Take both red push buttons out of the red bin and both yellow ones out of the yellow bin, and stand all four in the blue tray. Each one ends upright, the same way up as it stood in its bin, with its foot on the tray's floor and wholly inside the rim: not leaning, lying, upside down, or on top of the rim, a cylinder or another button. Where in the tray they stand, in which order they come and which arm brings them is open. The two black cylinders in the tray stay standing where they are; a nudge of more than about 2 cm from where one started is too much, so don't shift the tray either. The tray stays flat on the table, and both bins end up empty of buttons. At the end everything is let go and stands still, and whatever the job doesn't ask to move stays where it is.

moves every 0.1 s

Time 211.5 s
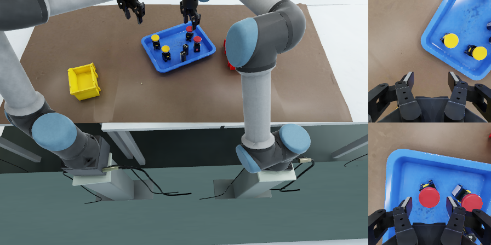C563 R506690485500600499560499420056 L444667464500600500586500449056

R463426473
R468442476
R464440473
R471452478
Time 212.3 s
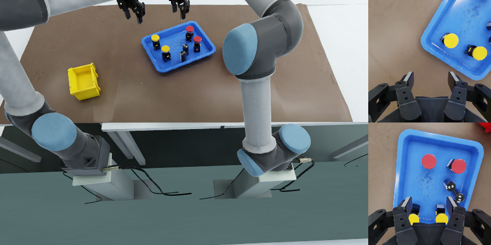C563 R493668476500600499560499420056 L444667464500600500586500449056

R498492497
R499495499
R500497500
hold
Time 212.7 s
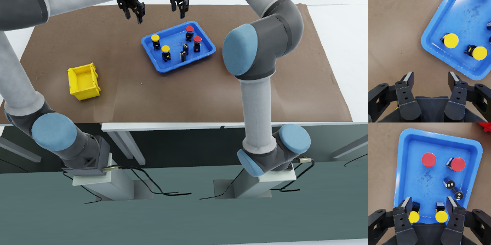C563 R493666475500600500560500420056 L444667464500600500586500449056

hold
hold
hold
hold
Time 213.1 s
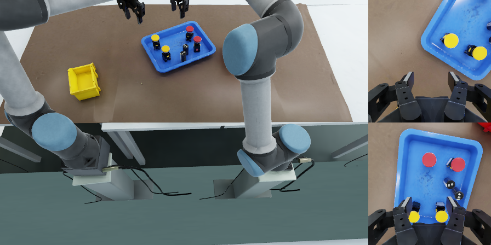C563 R493666475500600500560500420056 L444667464500600500586500449056

hold
hold
hold
hold
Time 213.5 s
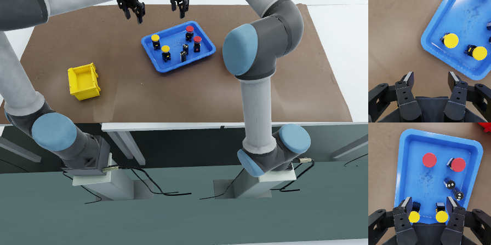C563 R493666475500600500560500420056 L444667464500600500586500449056

hold
hold
hold
hold
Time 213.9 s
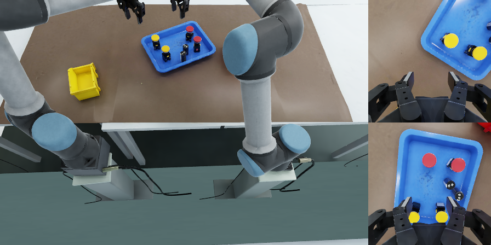C563 R493666475500600500560500420056 L444667464500600500586500449056

done
